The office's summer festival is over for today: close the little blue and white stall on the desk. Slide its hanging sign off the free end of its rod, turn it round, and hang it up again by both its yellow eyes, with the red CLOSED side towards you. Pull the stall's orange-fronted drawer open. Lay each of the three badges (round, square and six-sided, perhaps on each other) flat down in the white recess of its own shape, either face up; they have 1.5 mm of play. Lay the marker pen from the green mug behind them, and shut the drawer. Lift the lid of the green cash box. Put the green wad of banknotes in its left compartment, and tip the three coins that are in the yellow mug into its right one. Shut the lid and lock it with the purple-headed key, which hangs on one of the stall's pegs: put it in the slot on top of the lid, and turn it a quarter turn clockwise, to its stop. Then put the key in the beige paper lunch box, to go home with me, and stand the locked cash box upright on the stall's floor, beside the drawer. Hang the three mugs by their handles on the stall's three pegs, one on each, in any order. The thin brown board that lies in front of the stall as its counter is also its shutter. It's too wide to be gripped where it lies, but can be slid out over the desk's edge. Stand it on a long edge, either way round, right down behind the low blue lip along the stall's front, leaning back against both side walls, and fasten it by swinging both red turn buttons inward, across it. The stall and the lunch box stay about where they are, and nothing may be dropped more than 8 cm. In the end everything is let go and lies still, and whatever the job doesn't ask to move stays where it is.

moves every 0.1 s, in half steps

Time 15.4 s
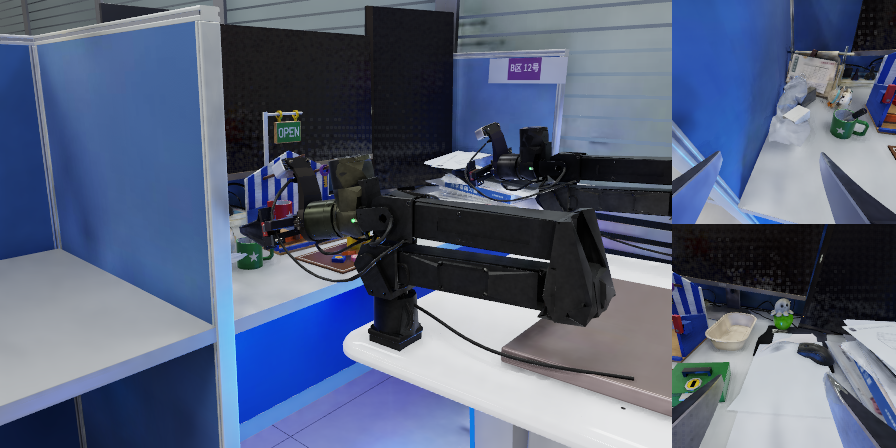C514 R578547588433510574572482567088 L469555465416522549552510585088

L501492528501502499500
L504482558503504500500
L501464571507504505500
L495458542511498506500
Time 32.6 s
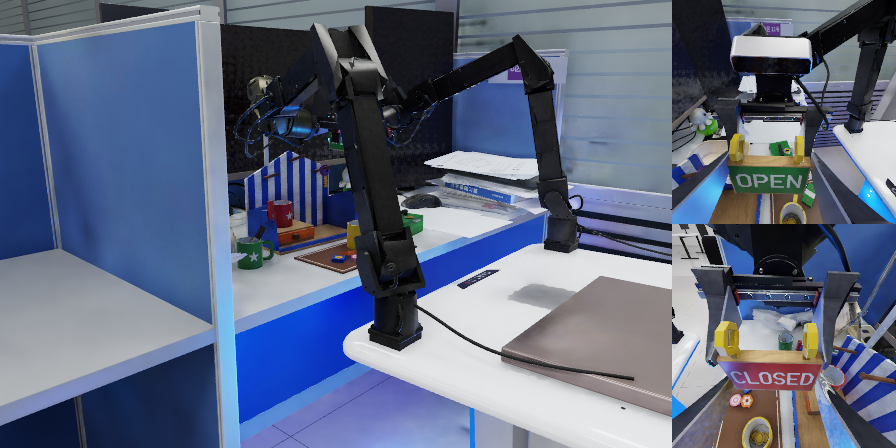C514 R505528552427529438434496575071 L504523553576515564565501424071

hold
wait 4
R501500499 L499500501501500501517
L499500501501500501517
R507498505 L477498483499498501513
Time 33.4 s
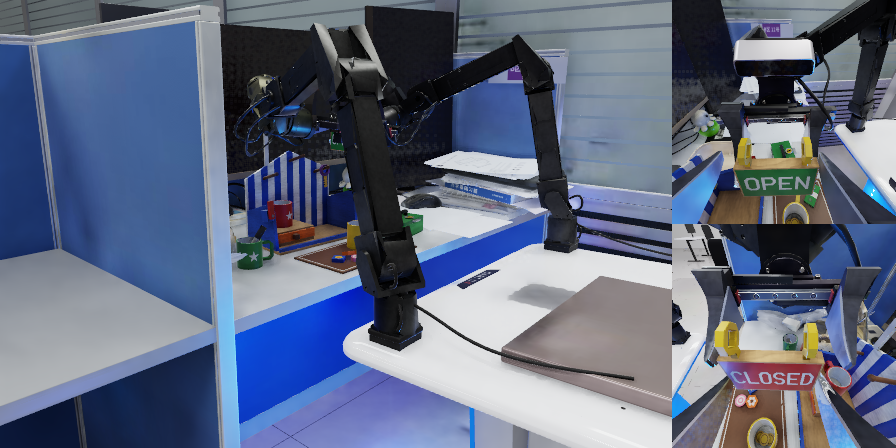C514 R506528551429529436433498574071 L503523553575515564565503424086

R507496517 L455498462
R504492534503518503490 L447506443490486498500
R501490547503530503490 L452516433486476496500
R493488546505530506490 L480512456489484497500
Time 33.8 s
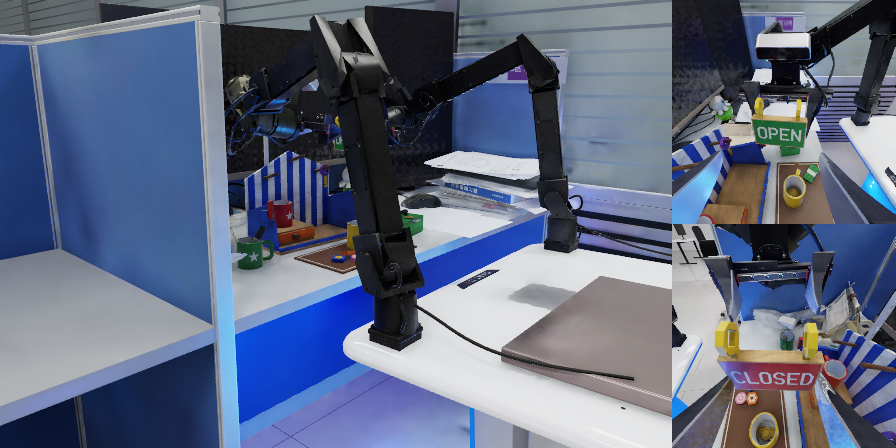C514 R507528554425528441438499578071 L494523543567519571573502431087

R484488549505536506490 L485512465489478497500
R477492552504544504490 L485524459485470495500
R474490561504554504490 L476524452482462495500
R472486562502554506490 L474524453482462498500
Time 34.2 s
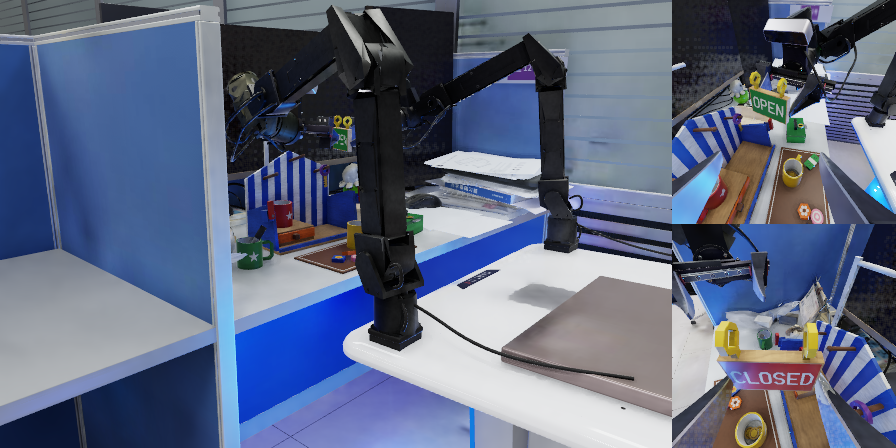C514 R505528560414529459457499590071 L490527535552525582585498447087

R474484564502556506490 L476528452480462496500
R475484565504556507490 L476530452480462496500
R478484565504556507490 L475530450482462495500
R479482567502556509490 L475530450482460495500
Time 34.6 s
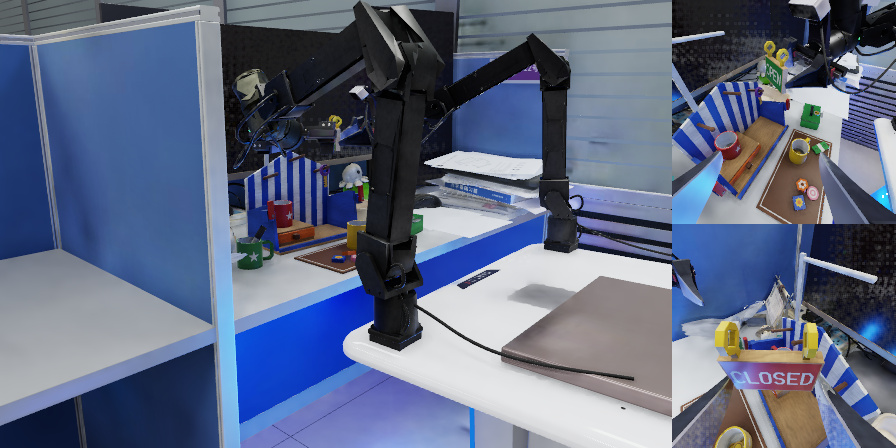C514 R501529566406530485484498599071 L485531525530535589595495470087

R480480568502556509490 L475530450482460495500
R480480568502556509490 L475530450480462496500
R483482568502558509490 L475532450479462495500
R483482568501558507490 L478536448481460493500
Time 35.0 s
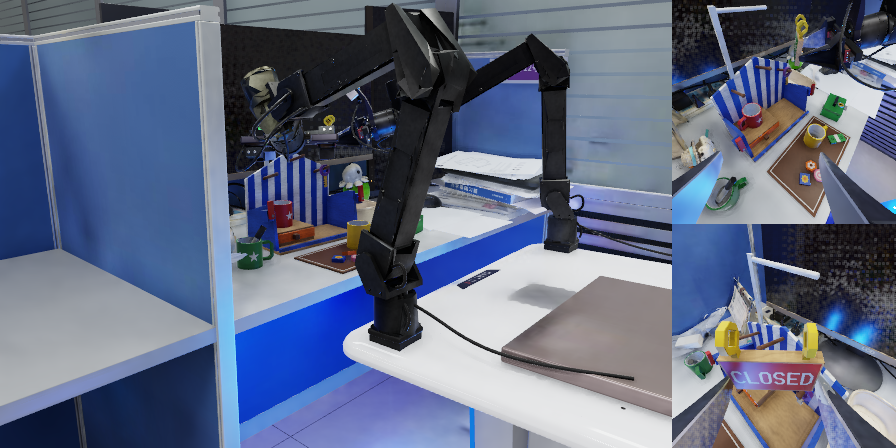C514 R497529573405530512512498599071 L480534516506544590600495495087

R483478571502558509490 L479538446481460493500
R486476571502558509490 L476536446481460493500
R487480570502558509490 L476536446481460493500
R489478569501558510490 L478538445481460493500
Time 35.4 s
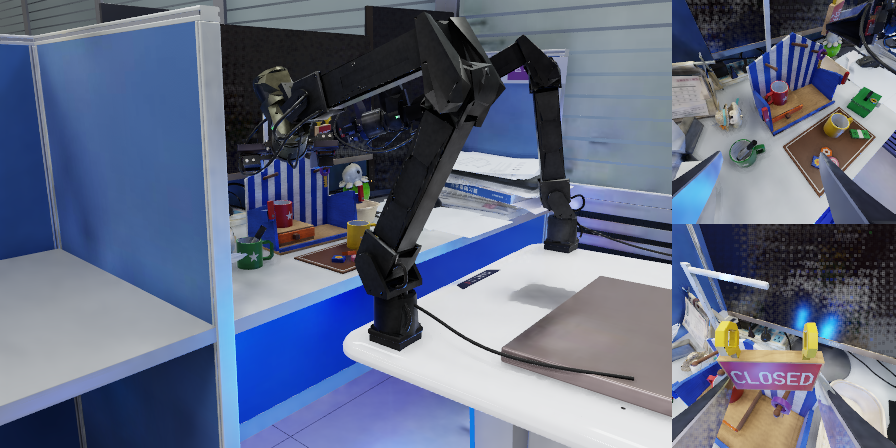C514 R493528581412529539540497592071 L476538506484552584598497521087

R492482569501558507490 L478540445481460493500
R498482566501556507490 L478538448481460493500
R503484551502542506490 L487530464486474494500
R502484541502536506490 L491528468489478494500
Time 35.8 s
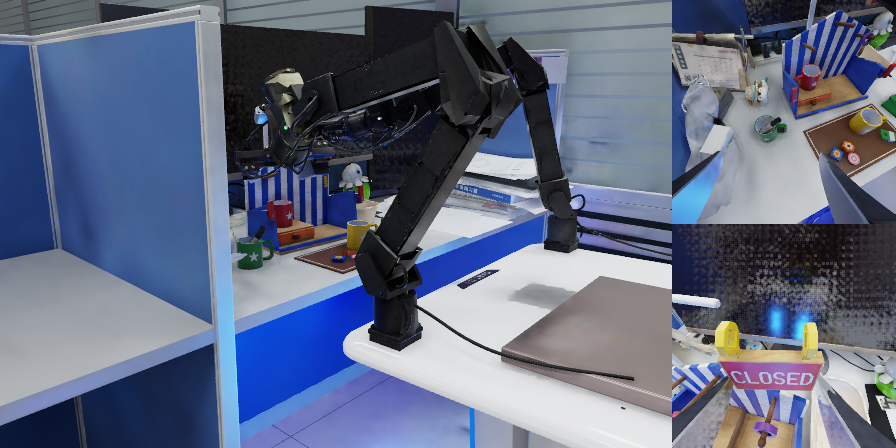C514 R490528588424528558560497580071 L472542497467559574591500541087

R499484538501534507490 L492526470489480494500
R498484537501534507490 L492526470489478494500
R501486534502532506490 L493524474491482492500
R503484524502524506490 L498522486493490493500
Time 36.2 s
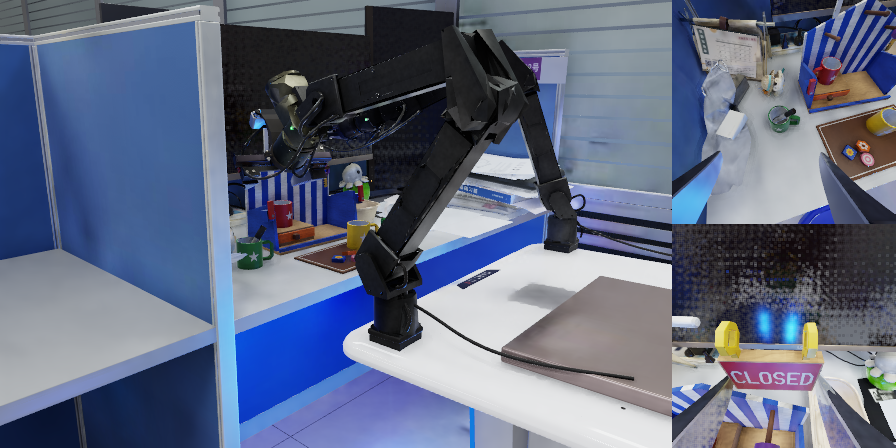C514 R487528590431528567570498572071 L470543492458562567586502551087

R503484516502516506490 L503518495495496494500
R501484513502514506490 L506514498498498494500
R498484510504514504490 L506514498498500494500
R500484508504512504490 L504514499498500494500
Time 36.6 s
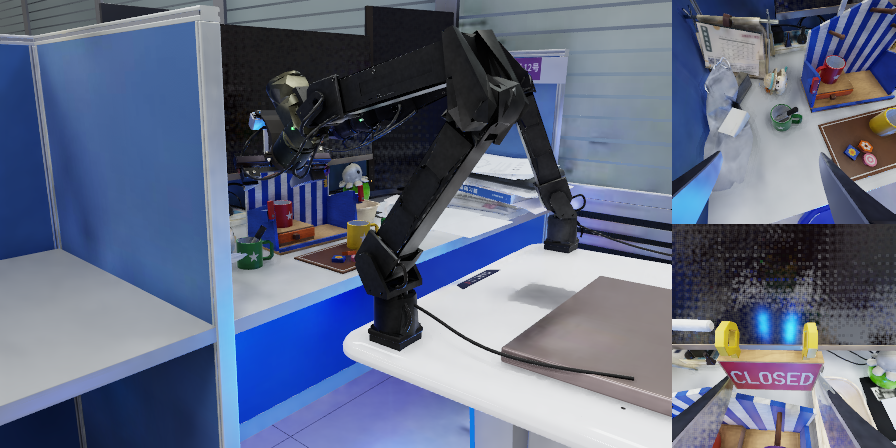C514 R485528588432528568571498571071 L469544492457562566585503553087

R503484513504512504490 L506514500498500494500
R507484517502512506490 L506510500
R507484517502510506490 L504506499
R509484516502510506490
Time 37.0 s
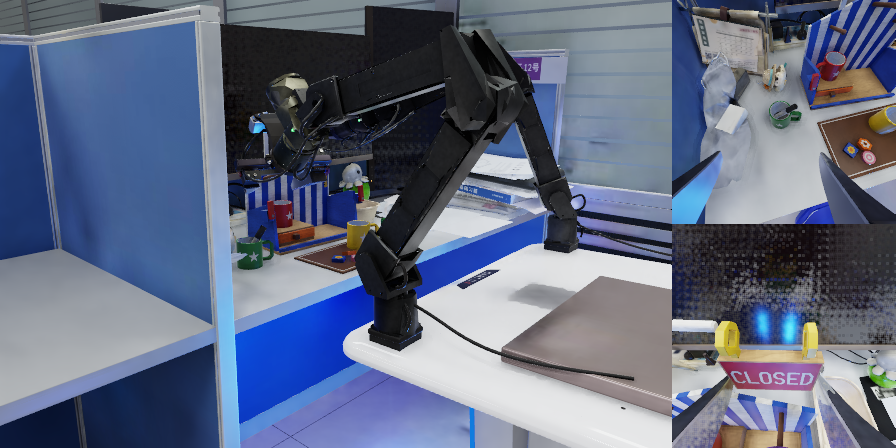C514 R485528588433528569571498570071 L470545492458564565585502553087

R509484516502510506490
R509484516502510506490
R508484515502510506490
R505486512502506506490
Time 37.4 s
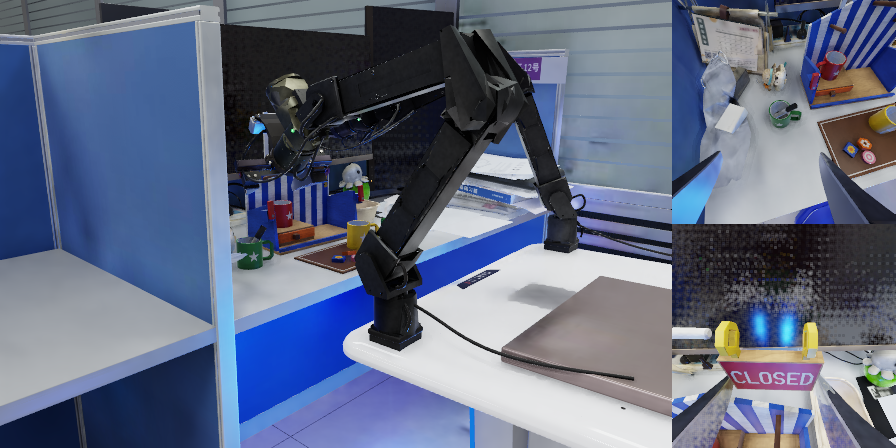C514 R485527589435526571573498568071 L470545492459564565585501553087

R502492509
R501496504
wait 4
R500500497
R500500494
